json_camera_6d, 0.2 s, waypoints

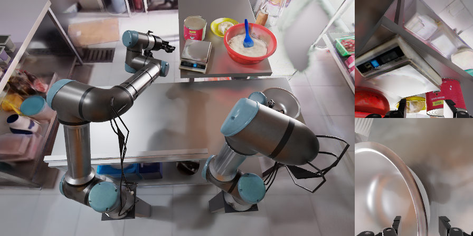R 494 -28 1111, 48 17 86, -73 63 28, 53. L -41 -421 1133, 59 -19 79, -68 -64 36, 53. Camera 1056, -2 -48 -88
{"right": {"position": [0.494, -0.028, 1.111], "rotation": [0.494, 0.762, -0.419, -0.728, 0.626, 0.280], "gripper": 0.053}, "left": {"position": [-0.041, -0.421, 1.133], "rotation": [-0.435, 0.747, 0.502, -0.682, -0.638, 0.358], "gripper": 0.053}}

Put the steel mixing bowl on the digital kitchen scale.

{"right": {"position": [0.495, -0.027, 1.115], "rotation": [0.494, 0.762, -0.420, -0.729, 0.626, 0.278], "gripper": 0.052}, "left": {"position": [-0.041, -0.421, 1.134], "rotation": [-0.435, 0.748, 0.502, -0.682, -0.637, 0.358], "gripper": 0.053}}
